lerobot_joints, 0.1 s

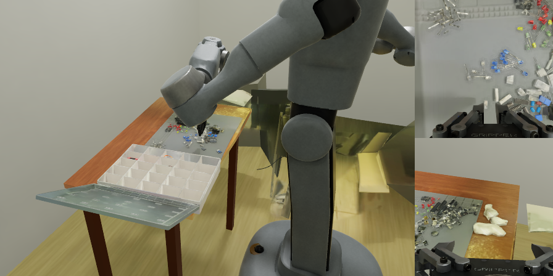R joints -121 72 72 134 20 -33 -37, 301 -351 190, 78 20 -59, 26 -97 1, 102. L joints 16 -61 49 -105 -138 14 -86, 375 9 60, 14 -3 -99, 0 -100 3, 16. Camera -34 991 648, 31 -81 -50, -93 -36 0
{"right_j1.pos": -120.9, "right_j2.pos": 71.8, "right_j3.pos": 71.6, "right_j4.pos": 134.3, "right_j5.pos": 20.1, "right_j6.pos": -32.6, "right_j7.pos": -37.1, "right_grip.pos": 100, "left_j1.pos": 16.4, "left_j2.pos": -61.5, "left_j3.pos": 49.3, "left_j4.pos": -104.7, "left_j5.pos": -137.8, "left_j6.pos": 13.8, "left_j7.pos": -86.2, "left_grip.pos": 16}

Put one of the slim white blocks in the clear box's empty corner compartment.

{"right_j1.pos": -120.9, "right_j2.pos": 71.8, "right_j3.pos": 71.6, "right_j4.pos": 134.3, "right_j5.pos": 20.1, "right_j6.pos": -32.6, "right_j7.pos": -37.1, "right_grip.pos": 100, "left_j1.pos": 13.2, "left_j2.pos": -63.5, "left_j3.pos": 51.5, "left_j4.pos": -100.7, "left_j5.pos": -141.6, "left_j6.pos": 13.3, "left_j7.pos": -85.9, "left_grip.pos": 15}
